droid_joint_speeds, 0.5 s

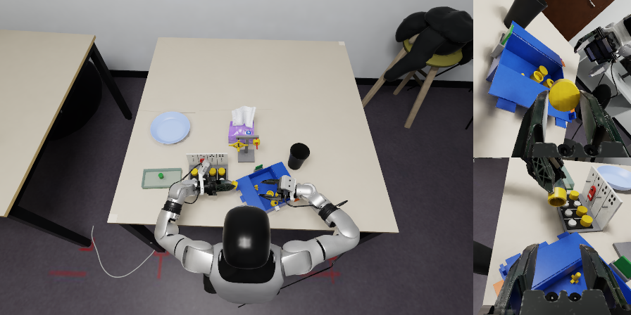R joints -49 -75 54 -8 60 -9 44, 269 -64 143, 21 92 -33, 98 -17 14, 44. L joints -38 52 -15 5 -76 54 -48, 286 52 133, 16 -98 -15, -68 -21 70, 29. Camera -117 40 1077, 48 0 -87, 2 -100 1

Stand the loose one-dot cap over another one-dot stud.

[-0.41, -0.05, 0.13, -0.17, 0.04, 0.94, -0.19, 0.46, -0.35, 0.12, -0.28, 0.04, 0.42, 0.09, 0.05, 1.00]
